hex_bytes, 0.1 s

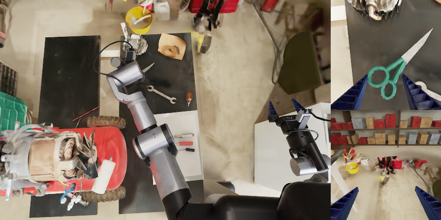R 518 869 225, -11 25 96, 99 2 11, 103. L -155 950 375, -1 91 41, 100 3 -5, 66. Camera 1008, 0 98 21, 100 0 0

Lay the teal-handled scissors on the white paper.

80080080080080080000081681E7FC8057FA7DDC15
